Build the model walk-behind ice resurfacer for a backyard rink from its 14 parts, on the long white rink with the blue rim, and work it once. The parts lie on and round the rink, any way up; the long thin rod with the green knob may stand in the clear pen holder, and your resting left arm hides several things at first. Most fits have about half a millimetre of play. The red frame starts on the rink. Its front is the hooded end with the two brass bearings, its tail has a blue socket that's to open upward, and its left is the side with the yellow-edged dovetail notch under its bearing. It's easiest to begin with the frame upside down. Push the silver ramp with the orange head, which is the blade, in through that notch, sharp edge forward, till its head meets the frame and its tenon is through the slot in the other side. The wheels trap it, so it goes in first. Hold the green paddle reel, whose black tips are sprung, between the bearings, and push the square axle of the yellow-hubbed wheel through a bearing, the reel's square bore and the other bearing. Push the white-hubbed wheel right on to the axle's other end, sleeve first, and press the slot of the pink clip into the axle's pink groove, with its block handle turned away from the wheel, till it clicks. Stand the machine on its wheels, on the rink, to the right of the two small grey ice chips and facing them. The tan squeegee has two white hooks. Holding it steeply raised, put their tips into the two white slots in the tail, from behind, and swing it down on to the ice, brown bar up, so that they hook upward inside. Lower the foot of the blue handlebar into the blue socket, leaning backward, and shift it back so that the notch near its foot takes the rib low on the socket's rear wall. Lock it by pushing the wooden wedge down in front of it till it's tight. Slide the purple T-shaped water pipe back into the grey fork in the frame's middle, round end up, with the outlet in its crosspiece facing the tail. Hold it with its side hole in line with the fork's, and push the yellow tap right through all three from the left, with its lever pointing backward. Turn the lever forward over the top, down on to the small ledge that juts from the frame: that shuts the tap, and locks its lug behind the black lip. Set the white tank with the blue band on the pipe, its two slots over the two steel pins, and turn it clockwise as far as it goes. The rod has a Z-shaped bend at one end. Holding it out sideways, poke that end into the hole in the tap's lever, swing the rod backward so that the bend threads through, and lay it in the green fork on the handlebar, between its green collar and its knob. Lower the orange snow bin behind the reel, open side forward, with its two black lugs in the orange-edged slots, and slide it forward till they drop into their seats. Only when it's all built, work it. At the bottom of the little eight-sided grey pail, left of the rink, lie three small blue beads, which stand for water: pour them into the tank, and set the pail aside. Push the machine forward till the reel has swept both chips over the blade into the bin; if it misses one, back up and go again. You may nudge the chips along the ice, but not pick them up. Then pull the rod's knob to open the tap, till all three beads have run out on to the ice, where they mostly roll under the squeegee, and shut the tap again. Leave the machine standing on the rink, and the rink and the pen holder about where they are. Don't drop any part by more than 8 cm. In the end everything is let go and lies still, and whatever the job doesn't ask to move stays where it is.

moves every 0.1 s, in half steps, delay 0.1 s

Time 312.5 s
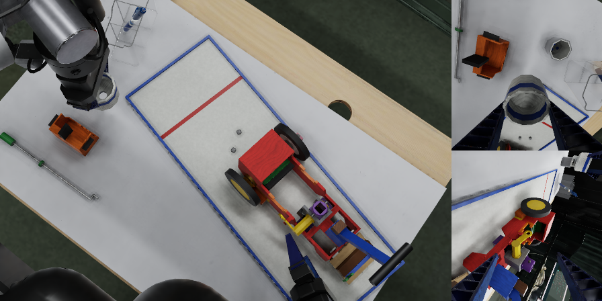C576 R522771276470546584460415533089e564694172 L440769345499600500524501597060e392678304

R502496504 L548490488500510500490
R502496504 L560490484500510500490
L576486480501512497490e540524508
L548490488502508499490
